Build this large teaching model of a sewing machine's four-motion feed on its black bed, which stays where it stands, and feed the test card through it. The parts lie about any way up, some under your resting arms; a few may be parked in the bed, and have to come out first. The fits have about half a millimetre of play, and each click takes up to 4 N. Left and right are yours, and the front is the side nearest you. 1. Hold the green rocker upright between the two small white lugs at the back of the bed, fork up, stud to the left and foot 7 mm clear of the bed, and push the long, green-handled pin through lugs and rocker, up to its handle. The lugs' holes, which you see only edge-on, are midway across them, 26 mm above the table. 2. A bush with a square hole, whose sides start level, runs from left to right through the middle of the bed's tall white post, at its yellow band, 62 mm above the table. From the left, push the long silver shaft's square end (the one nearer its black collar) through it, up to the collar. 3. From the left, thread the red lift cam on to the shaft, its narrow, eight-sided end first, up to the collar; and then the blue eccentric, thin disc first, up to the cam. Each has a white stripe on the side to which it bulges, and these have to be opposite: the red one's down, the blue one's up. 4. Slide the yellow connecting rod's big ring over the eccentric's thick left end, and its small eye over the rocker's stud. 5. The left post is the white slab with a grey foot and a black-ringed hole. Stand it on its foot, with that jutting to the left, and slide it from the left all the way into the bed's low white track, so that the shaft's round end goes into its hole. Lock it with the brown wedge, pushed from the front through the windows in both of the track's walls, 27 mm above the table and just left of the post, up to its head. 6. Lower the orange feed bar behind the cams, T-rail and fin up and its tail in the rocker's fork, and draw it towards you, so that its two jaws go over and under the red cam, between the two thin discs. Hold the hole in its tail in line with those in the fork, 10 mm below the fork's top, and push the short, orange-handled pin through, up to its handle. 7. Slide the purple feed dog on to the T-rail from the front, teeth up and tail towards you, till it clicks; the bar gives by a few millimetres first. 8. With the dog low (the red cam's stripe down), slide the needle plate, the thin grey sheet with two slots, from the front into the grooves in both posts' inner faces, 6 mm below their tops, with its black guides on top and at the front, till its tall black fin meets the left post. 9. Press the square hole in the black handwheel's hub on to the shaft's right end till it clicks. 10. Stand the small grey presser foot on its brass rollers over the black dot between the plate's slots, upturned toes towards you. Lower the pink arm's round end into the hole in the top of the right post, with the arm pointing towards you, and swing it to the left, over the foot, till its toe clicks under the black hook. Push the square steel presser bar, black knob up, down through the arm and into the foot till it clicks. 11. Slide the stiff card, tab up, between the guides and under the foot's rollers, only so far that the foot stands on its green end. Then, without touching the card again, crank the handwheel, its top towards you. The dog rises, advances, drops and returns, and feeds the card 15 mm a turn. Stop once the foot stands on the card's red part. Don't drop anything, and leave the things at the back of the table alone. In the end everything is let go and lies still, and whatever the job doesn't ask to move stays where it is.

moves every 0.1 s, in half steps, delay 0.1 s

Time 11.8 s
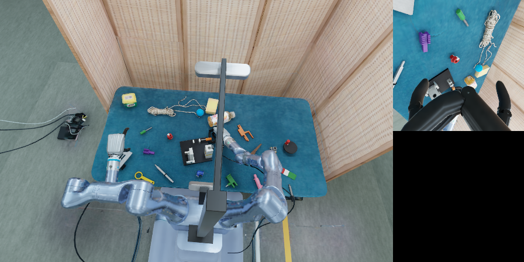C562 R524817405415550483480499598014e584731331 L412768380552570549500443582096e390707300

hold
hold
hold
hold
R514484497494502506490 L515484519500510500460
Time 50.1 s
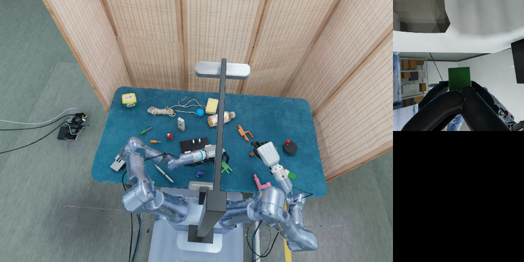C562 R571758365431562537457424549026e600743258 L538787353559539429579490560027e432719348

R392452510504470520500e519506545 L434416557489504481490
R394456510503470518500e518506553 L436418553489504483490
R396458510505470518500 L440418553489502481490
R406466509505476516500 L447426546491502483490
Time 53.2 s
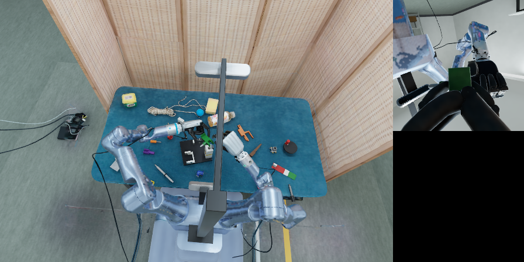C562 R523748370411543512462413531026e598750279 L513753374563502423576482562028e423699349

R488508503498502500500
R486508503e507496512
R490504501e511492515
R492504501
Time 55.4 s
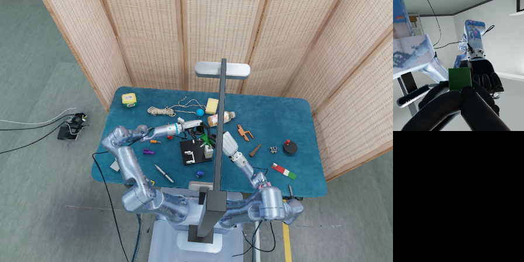C562 R518751371411543513463413532015e598750284 L513753374563502423576482562029e423699349

hold
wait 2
L494500506
L489500513
L478502526
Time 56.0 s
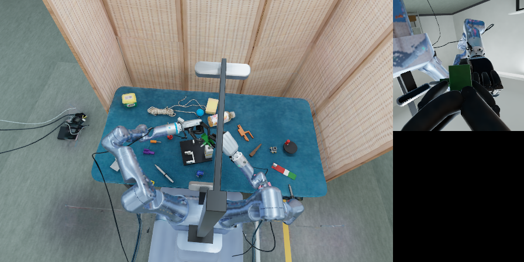C562 R518751371411543513463413532015e598750284 L512753375564501423576482562032e423699349

L472504532
L467504537
L467506535
L476506526
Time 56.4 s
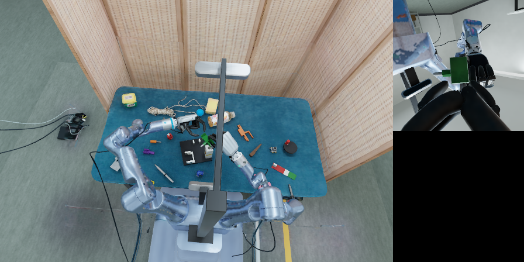C562 R518751371411543513463413532015e598750284 L506752383564501423576482563032e425701350

L485506513
L494506502
L498506500
L500504496
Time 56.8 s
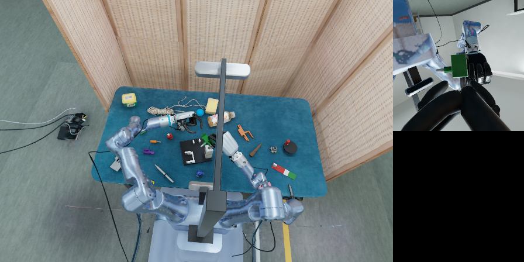C562 R518751371411543513463413532015e598750284 L504752386564502423576481562032e426704350

L500504496
L500504496
L500504498
hold
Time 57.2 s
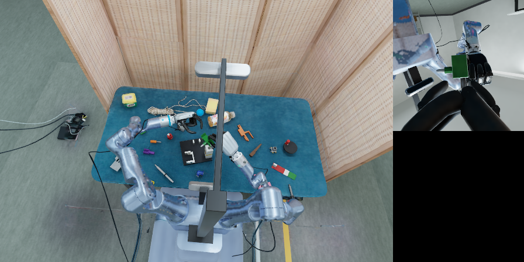C562 R518751371411543513463413532015e598750283 L504753386563502423576482562032e425703350

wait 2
R493518513488506497490 L472506500506490506500
R488538525473512492490 L446510498513480511500
R483558539459518489490 L414508504517466517500
R482570550451522486490 L398510504522460520500
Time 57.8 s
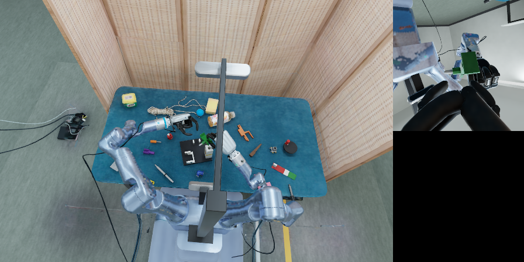C562 R516756374413548512462419545015e596751282 L496755385569513429572482567032e418698346

R478578554447524486490e451526494 L388512502522456520500
R478580554445524486490e422536502 L386512503522456520500
R478578552441512488490 L388512502522456520500
R490544533465510489490 L436504503511474509500
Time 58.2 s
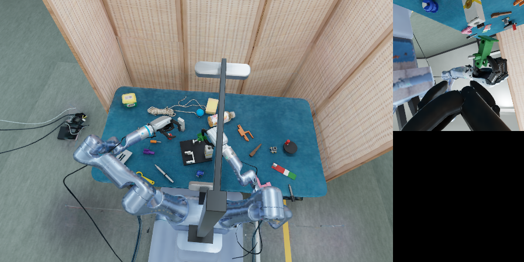C562 R511771385420560503464447577015e586756281 L474759385582538456554478581032e404688333

R495514512495514490490 L482496501500490500500
R490536529487522481490 L456504503513482509500
R484564549466528478490 L422512504519470515500
R483570563460526475490e491450671 L414512500515466513500
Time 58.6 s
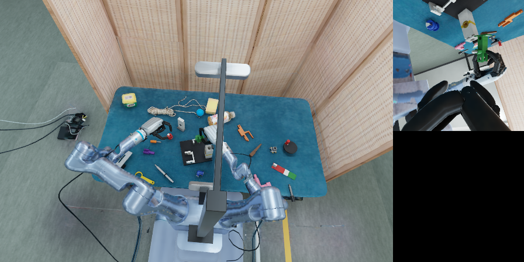C562 R509780390423563497470467589015e584755292 L463761385583548472544474586032e399687326

R482566548461520483490e481444650 L436504501515474511500
R489560541469514482490 L448504502511478507500
R488552525477510492490 L464502503508484503500
R491542515486506497490 L474502502506490502500
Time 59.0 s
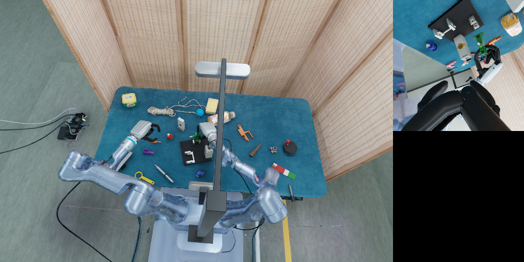C562 R506794400430571490481494598015e579747318 L450763384582557491532469590032e394688318

R492532505494502498490e492482527 L488500503502494502500
R496522502e504480524 L494500502
R502510502 L498498502
R502502504 L496498504
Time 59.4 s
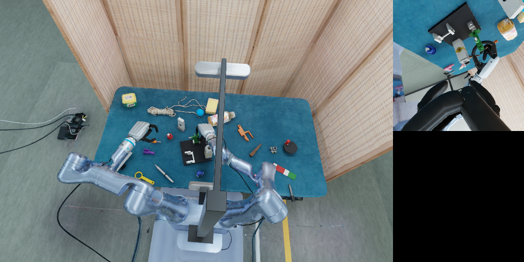C562 R505800401430571488483499598015e576744322 L448763384581558494529468590032e394689317

L496498504
L496498504
hold
hold
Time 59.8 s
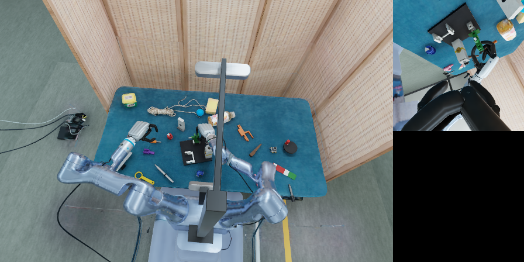C562 R505800401431571488482499598015e576744323 L448763385581558495529468590032e394688317

hold
R502506500
R502512500498502500490
R502514498
R500508498e507480519
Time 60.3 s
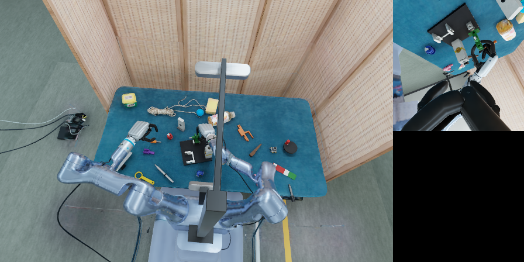C562 R505802401431571489483499599015e576744323 L448763385582558495529468590032e394688317

R498506500e510474525
R504506502
R502508500
R502506500
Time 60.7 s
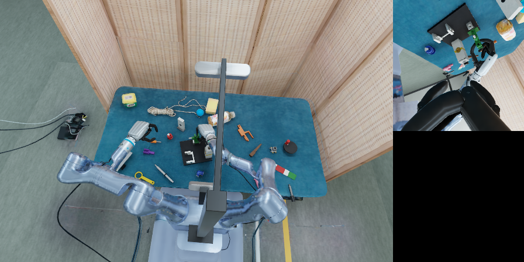C562 R505803401431571489483500599015e577741326 L448763385582558495529468590032e394688317

R498506498e503482516
R498506496e504480520
R504506500
R504512500
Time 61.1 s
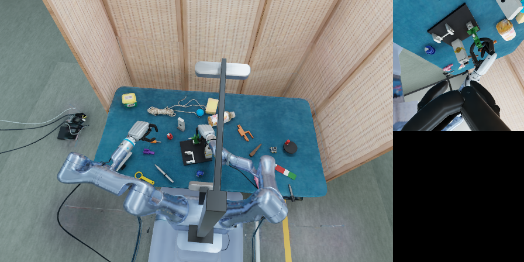C562 R505804401430571488483500599015e577739328 L448763385582558495529468590032e394688317

R502514500
R500514498e499492508
R500514498e499488512
R500500500500500500490
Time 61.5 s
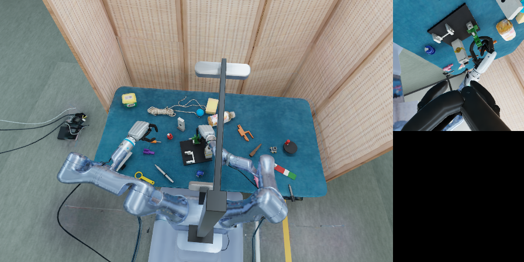C562 R505806402430571489484499599015e577738328 L448763385582558495529468590032e394688317

R500500500
hold
hold
hold
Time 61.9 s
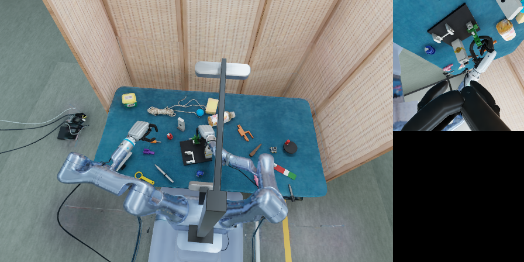C562 R505806402430571489483499599015e576738329 L448763385582558495529468590032e394688317

hold
R500506498
R500512496500498500490
R500500500500500500490
R500500500
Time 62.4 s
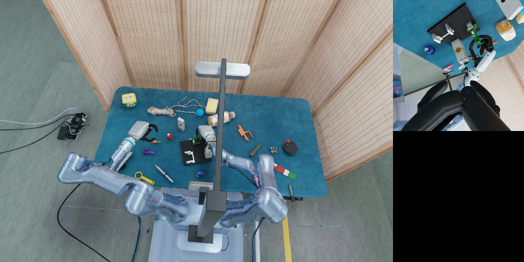C562 R505807402430570489483499599015e576738329 L448763385582558495529468590032e394688317

hold
hold
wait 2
R500502500500498500490
R500504498
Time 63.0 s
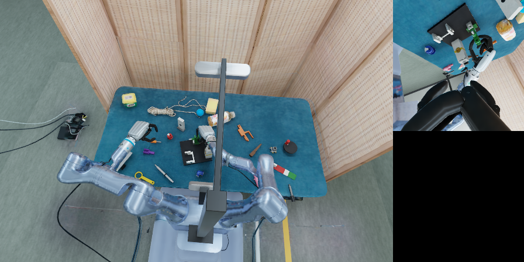C562 R505807402430571489483499599015e576738329 L448763385582558495529468590032e394688317

R500504498
R502506498e501488510
R500506496e501486512
R500500500500500500490
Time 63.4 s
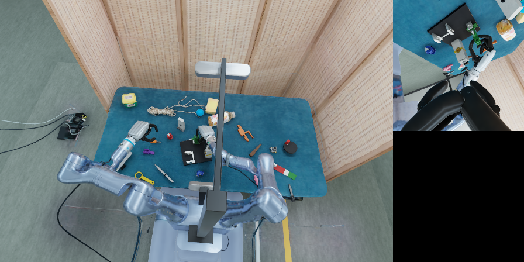C562 R505807402430570489483499599015e576737330 L448763385582558495529468590032e394688317

R500500500
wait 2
R500502498500498498490
R500504496
R500504496
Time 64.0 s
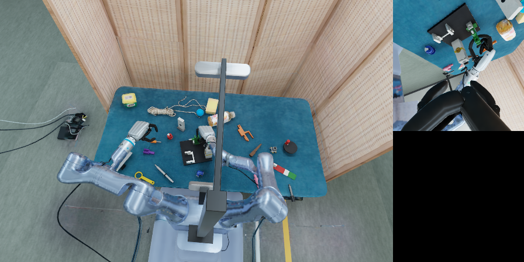C562 R505808402430570489483499599015e576736330 L448763385582558495529468590032e394688317

R502504496
R500504498e499488510
R500502498e497488510
hold
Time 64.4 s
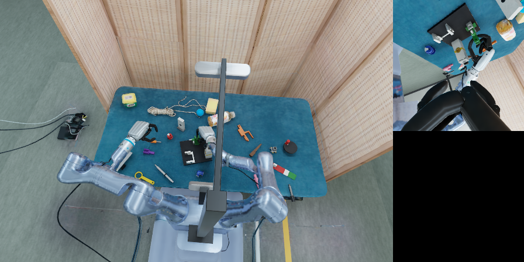C562 R505808401430570489483499599015e576736331 L448763385582558495529468590032e394688317

hold
hold
hold
hold
hold
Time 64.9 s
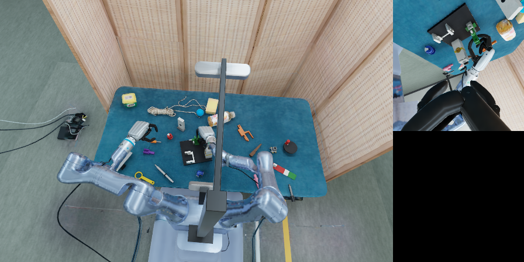C562 R505808401430571488483499598015e576735331 L448763385582558495529468590032e394688317

hold
R500500500500498498490
R502502500
hold
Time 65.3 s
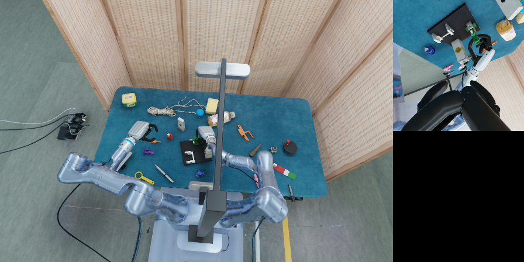C562 R505808401431571488482499598015e576735332 L448763385582558495529468590032e394689317

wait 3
L481520511494488496496
L461540521488476495500
L442564532479462494500
L433576541475454494500
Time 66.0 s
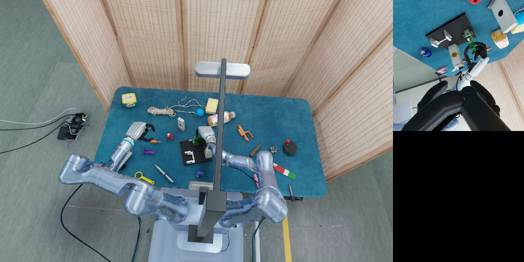C562 R505808401431571487482500598015e576735332 L442769388583556501517473595032e394692317

L425584544473450492500
L427584544473448490500
L427586544473448490500
L429584545473448490500
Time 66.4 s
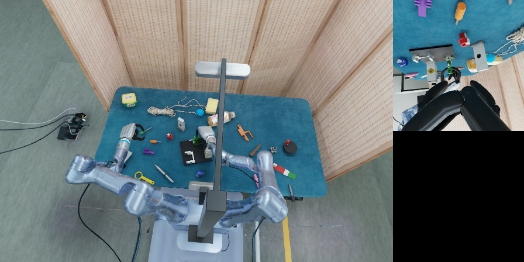C562 R505808401431571487482500598015e576735332 L424788398581554524475494597032e396700321

L431584545475450492500
L437584545475452490500
L451580540479458492500
L463572537483466493500
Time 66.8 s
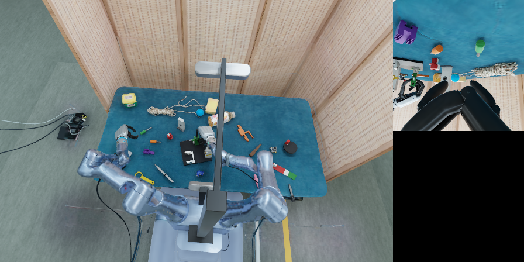C562 R505808401431571487482500598015e576735332 L410803407573556540447509584032e401707329

L486564529487478493500
L502556522492486497500
L513540513496494498500
L517528507
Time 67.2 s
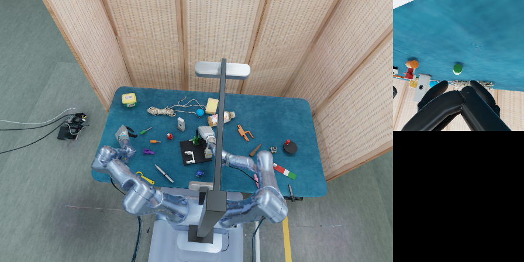C562 R505808401431571487482500598015e576735332 L407814413568557546435517574032e409715335

L508514501
L506506498
L502502498
L502502498
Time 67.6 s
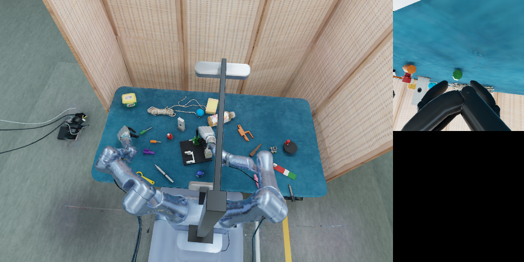C562 R505808401431571487482500598015e576735332 L408817413568557546435517574032e411718336

L502502498
L502502500
L502502500
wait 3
L504504504
L508508505
L510508505
L510506505
L509506507
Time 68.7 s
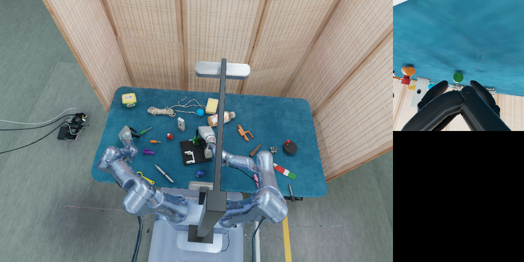C562 R505808401431571487482500598015e576735332 L410818415568557546435518574032e413719337

L509506507
L508508505
L510508505
L510508505
